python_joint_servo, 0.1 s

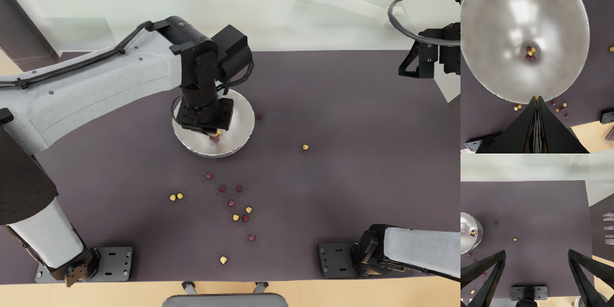R joints -14 78 99 -84 -6 -12, 279 -357 310, 47 0 -88, 0 -100 0, 98. L joints -47 109 97 -72 -1 -35, 265 31 141, 9 -7 -99, -21 -98 5, 5. Camera -33 -2 617, 45 -2 -89, -2 -100 1
right.servo_j([-0.236, 1.360, 1.731, -1.466, -0.111, -0.203])
right.gripper.move(0.098)
left.servo_j([-0.819, 1.900, 1.699, -1.257, -0.019, -0.614])
left.gripper.move(0.005)

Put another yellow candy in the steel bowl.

left.servo_j([-0.779, 1.999, 1.683, -1.149, -0.006, -0.549])
